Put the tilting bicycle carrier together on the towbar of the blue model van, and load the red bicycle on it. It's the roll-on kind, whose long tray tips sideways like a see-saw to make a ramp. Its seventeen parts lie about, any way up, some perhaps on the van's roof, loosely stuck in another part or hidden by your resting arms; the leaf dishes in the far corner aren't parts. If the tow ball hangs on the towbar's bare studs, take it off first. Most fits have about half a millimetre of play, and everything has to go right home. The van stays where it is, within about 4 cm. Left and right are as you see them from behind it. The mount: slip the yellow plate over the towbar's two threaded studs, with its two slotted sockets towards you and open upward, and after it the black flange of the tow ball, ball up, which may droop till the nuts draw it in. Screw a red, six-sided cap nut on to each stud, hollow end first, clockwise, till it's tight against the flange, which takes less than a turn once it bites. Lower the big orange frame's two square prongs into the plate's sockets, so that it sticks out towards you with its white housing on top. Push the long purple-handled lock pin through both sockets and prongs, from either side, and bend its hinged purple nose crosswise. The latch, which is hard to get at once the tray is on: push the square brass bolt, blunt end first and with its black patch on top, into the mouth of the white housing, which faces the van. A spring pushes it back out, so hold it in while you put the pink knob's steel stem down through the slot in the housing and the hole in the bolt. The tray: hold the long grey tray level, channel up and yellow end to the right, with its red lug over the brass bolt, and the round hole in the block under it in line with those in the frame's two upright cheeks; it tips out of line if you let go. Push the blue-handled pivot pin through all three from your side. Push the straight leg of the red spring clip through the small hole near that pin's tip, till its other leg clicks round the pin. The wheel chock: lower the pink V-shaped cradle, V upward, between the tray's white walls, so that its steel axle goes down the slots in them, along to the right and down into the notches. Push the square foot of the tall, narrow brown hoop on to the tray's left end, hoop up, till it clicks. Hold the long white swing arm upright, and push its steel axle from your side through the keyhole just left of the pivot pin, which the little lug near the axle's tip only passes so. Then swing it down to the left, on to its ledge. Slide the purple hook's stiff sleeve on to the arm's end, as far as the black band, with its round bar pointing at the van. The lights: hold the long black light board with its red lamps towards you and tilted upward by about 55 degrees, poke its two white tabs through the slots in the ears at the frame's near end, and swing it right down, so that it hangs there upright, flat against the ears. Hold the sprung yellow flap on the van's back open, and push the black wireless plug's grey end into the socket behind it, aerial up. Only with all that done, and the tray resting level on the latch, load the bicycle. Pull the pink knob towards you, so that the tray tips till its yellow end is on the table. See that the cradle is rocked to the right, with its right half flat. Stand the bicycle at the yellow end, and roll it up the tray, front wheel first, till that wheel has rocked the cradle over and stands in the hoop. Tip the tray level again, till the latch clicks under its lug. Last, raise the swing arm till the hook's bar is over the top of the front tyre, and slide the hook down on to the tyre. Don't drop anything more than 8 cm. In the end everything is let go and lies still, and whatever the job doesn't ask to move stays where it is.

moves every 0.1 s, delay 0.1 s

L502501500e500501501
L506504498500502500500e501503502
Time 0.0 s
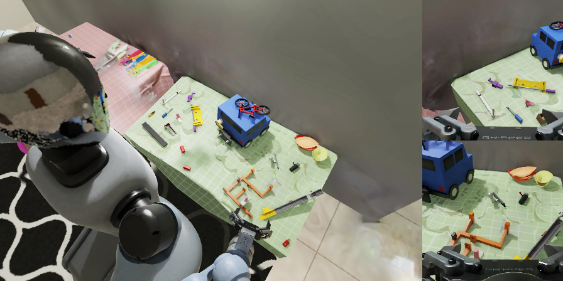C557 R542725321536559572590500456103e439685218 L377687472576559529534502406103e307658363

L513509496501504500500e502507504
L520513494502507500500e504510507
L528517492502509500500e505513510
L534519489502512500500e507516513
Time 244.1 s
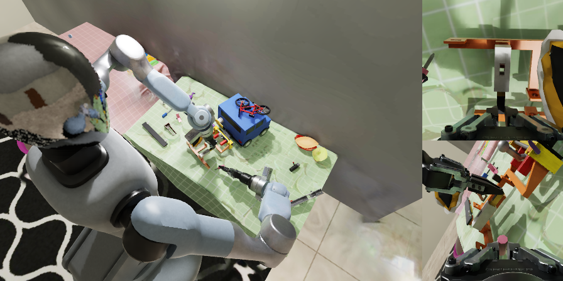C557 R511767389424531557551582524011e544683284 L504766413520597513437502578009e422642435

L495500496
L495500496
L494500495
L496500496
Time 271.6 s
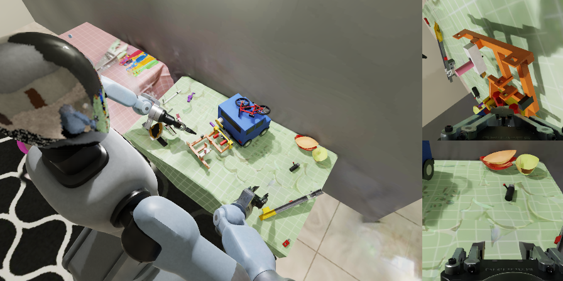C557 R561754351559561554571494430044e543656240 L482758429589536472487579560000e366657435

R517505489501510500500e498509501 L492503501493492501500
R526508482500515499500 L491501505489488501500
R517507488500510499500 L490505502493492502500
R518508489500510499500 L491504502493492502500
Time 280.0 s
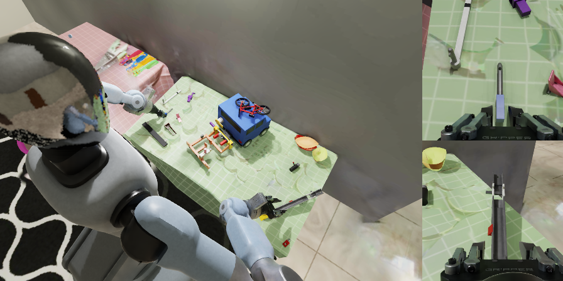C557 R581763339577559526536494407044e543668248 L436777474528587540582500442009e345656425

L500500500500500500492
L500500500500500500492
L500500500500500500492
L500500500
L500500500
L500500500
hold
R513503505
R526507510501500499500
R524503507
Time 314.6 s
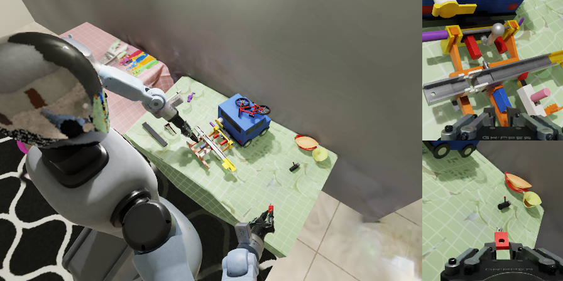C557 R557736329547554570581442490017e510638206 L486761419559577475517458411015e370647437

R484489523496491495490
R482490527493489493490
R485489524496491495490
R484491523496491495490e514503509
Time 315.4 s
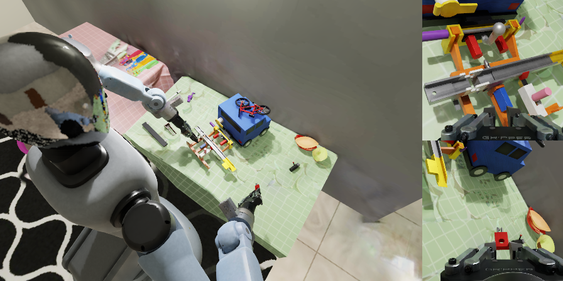C557 R546731346538559571569430521017e525637216 L486761420559577476517458411015e370648437

R485491525495491494490
R484492524495491494490
R481494528493488493490
R485493524496490495490
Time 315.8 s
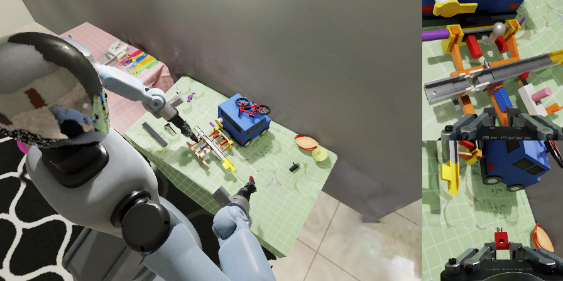C557 R540729356533562571557427538017e536636227 L486761420559577476517458411015e370648437

R486494524496491494490
R483497528493489492490
R485495524496491494490
R486496523495491495490e522481546
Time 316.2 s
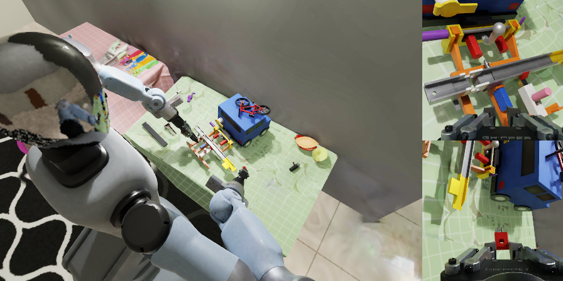C557 R535727366530564570545425549017e547630245 L486761420559577476517458411015e370648437

R482499528493489493490e528451586
R489495524496491493490
R491499520494491492490
R486502525492489492490e498456583
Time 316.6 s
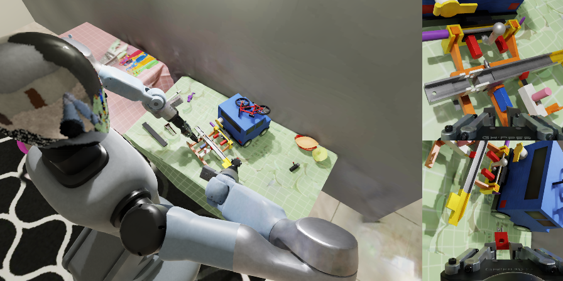C557 R529728374527569567532428561017e553617271 L486761420559577476517458411015e370648437

R489498523495490493490
R492500522495492493490
R486503527493490492490e483474563
R488499525495491494490e482475551
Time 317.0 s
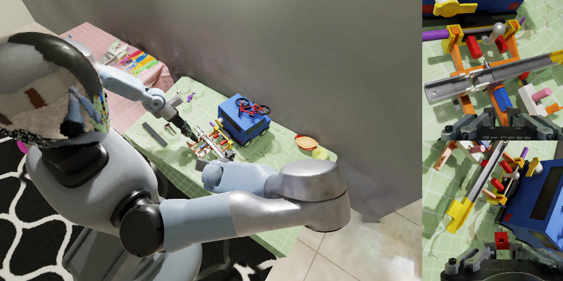C557 R523728385524573564514432572017e550606296 L486761420559577476517458411015e370648437

R490501524495491494490
R487504528493489492490
R489501524496492494490e470478546
R490502525496492494490e464478547
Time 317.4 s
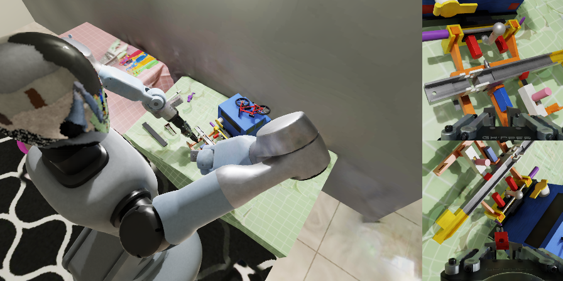C557 R518729394522575562499437577017e541598316 L486761420559577476517458411015e370648437

R488507527492489491490
R491503523495492494490
R490504525496491494490
R488511527493489492490
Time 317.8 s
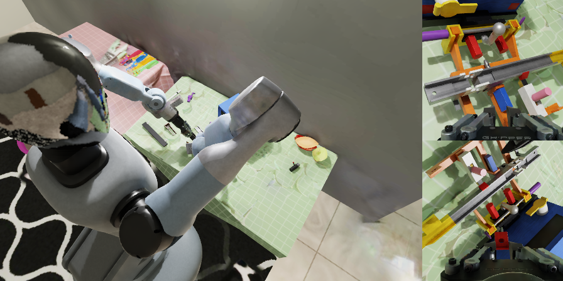C557 R514733402522579557483446582017e528593332 L486761420559577476517458411015e370648437

R489506524496491494490
R491509523496492494490
R489516525493489492490e493518520
R491512522495492495490e505520510
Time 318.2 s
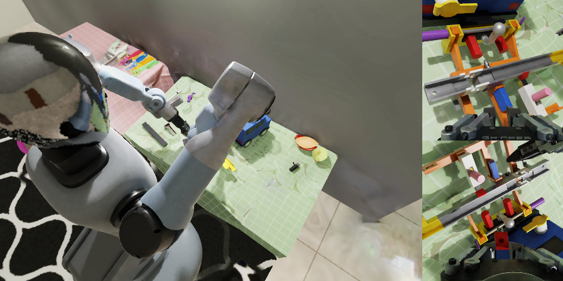C557 R509738412522582553463457582017e520595342 L486761420559577476517458411015e370648437

R493515520495494496490
R491521521493489493490
R491517517496492495490e510530508
R495517512496495496490e511528505
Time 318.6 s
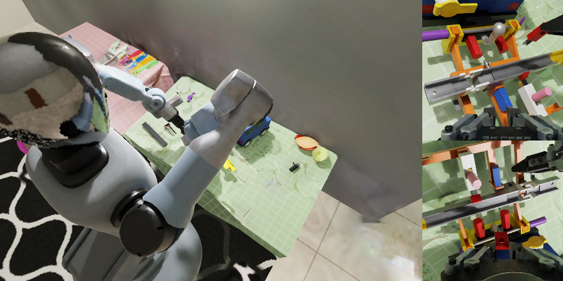C557 R506744419523584549451467580017e522605346 L486761420559577476517458411015e370648437

R496519509495494496490
R496518508496494497490
R498512506498496497490e507520501
R497511504e510520498
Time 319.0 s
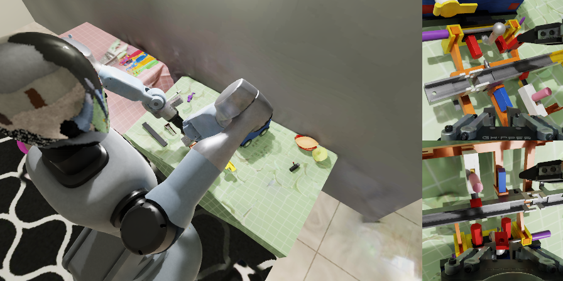C557 R506751422525585546442475578017e525614348 L486761420559577476517458411015e370648437

R496511502499499501490
R497509501
R499506502e510517496
R498507501e513521494
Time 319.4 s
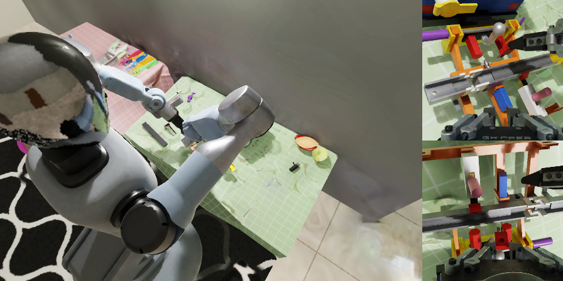C557 R506754423524586546441476577017e528620347 L486761420559577476517458411015e370648437

R497507501
R497506502
R498505502500500499490e508518495
R497504501e512520492
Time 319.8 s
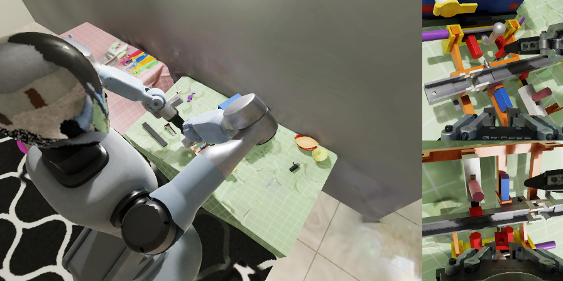C557 R506756423525585546441476577017e530625346 L486761420559577476517458411015e370648437

R496503500
R498500501
hold
hold
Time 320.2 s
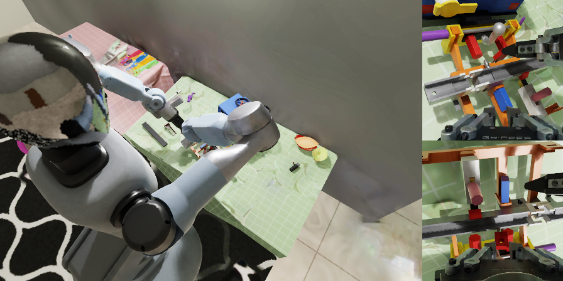C557 R505757424525585546441476577017e533629344 L486761420559577476517458411015e370648437

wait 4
R498500500501499499490
R498501500
R496503499501499499490e507515494
R497504499e510521492
R496507498
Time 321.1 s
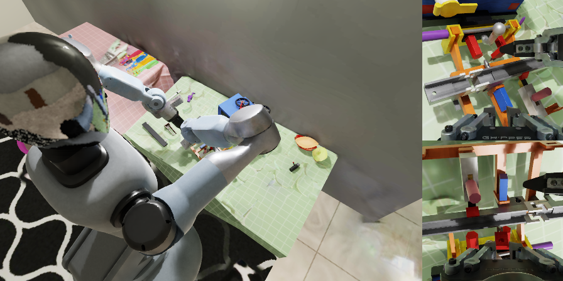C557 R505758424526584547440476576017e534632344 L486761420559577476517458411015e370648437

R497505500
R499504501e506516493
R499505501e508521491
R499504499
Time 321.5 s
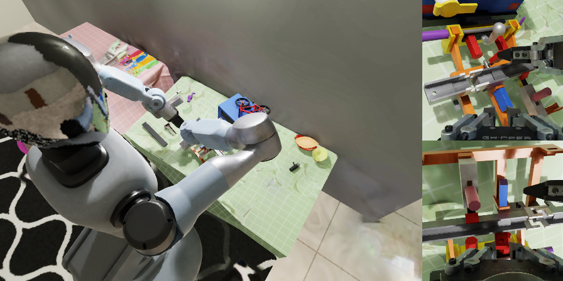C557 R504759424526584547440476576017e536637342 L486761420559577476517458411015e370648437

hold
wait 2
R500503500
R500505500
R500506501
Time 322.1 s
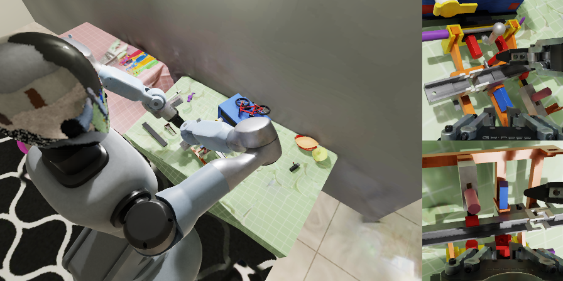C557 R504760424526584547440475576017e537641340 L486761420559577476517458411015e370648437

R500506501e504517494
R500504500e504515493
R500503499
R501502499
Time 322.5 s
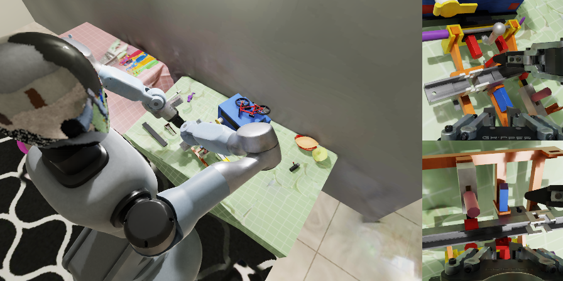C557 R503761424526584547440475576017e537644339 L486761420559577476517458411015e370648437

R500502499
R500502499
R500502499
R500502499
R500502499
R500502499
R500502499
R500502499
R500502499
R500502499
R500502499500500500514
R500502499500500500506
R500502499
hold
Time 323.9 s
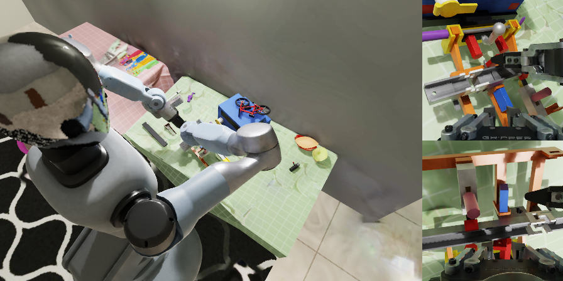C557 R503762424526584548440475576023e537644339 L486761420559577476517458411015e370647437

hold
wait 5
R497490494 L494491507503507502524
R494479488 L487482514507514503524
R492468493503498506500 L487479526509514502516
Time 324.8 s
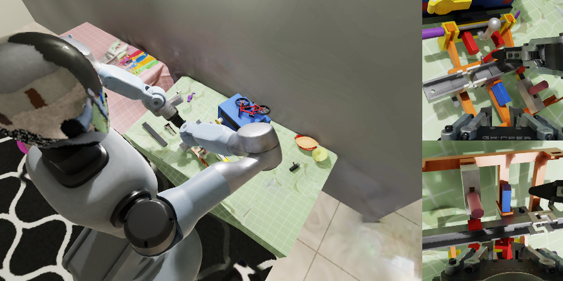C557 R503759421526584547440476577023e540643336 L483758421554579473508463408034e369645438

R492462501507496512500e527491461 L485484526508514503500
R498474503506498507500e519499471 L491492518505508502500
R495475504506497508500 L492493520505508502500
R491468506507496512500 L486494522506514503500e510482503
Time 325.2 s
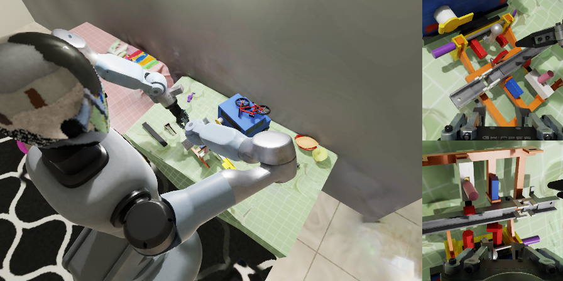C557 R500748421512583554441462571023e547639326 L477754429546584471493470405037e369639438

R501475506506499507500 L493494520505508502500e510484503
R496478510506497507500 L492496521506509502500
R494475513508496511500 L486497523507514503500
R501481511506499507500 L486494532508515503500
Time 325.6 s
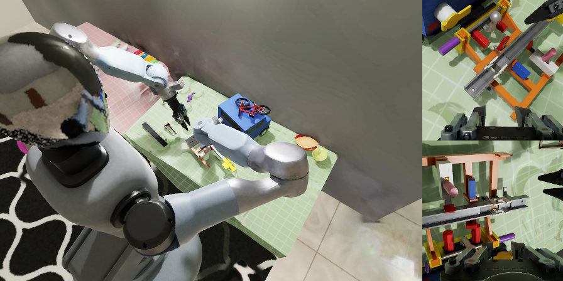C557 R500738425498578562445447565023e551638317 L472752437538588471477478405037e373633439

R501493504e501495497 L486495532508515503500
R498497502e499494502 L485497532508515503500
R500497502 L485498531508515504500
R500497502 L485499531509515504500
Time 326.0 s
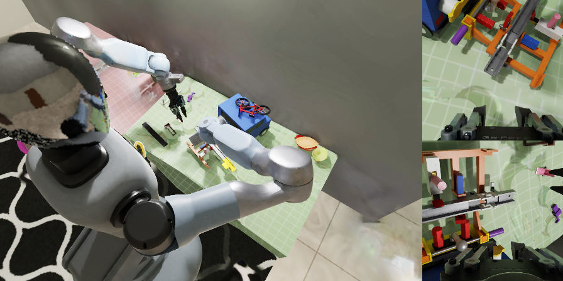C557 R500737426497577563446446564023e552638314 L466751449527593473456487411038e378629439

R500497501 L486500531509516503500
R500498501 L485502530508516503500
L485502530508515504500
L485504530508515504500
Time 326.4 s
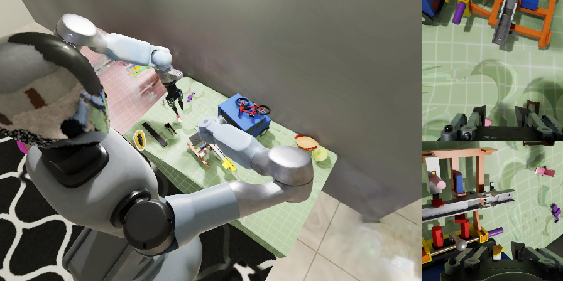C557 R500736426497577563446446564023e552638314 L459752461516597480436494423038e383627440

L485505530508515503500
L490504518504508502500
L492505514503507502500
L492508515505510502500
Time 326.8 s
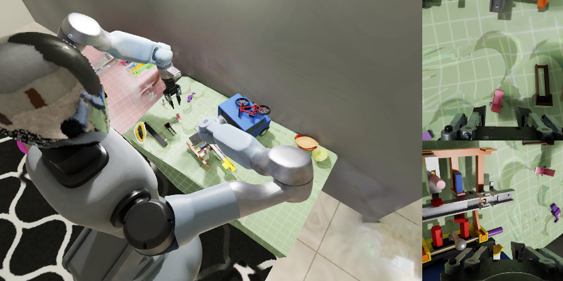C557 R500736426497577563446445564023e552637314 L455753470510598485424498435038e386626440

L491509515505509503500e504507501
L495506508502506502500e501506501
L499506504501505500500
L498508505503505501500
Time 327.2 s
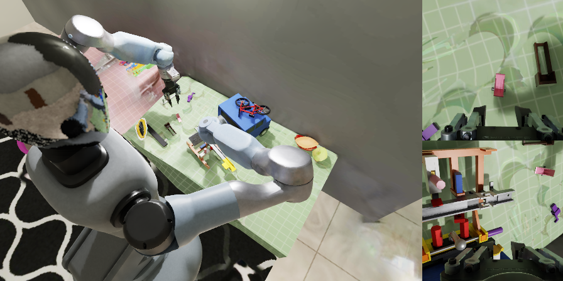C557 R500736426497577564446445564023e552637314 L452756475506599489418499443038e388628440

L498509504503505501500
L499508502502504501500
L498506502501503501500
L499505503501503501500
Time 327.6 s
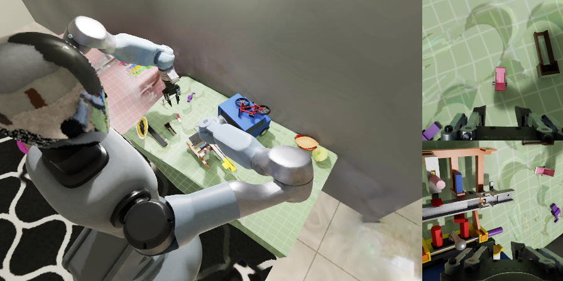C557 R500736426497577564446445564023e552637314 L451759476504600492415500448038e390629440

L498506504502503501500
L499506503502504500500
L499505500
L499503499
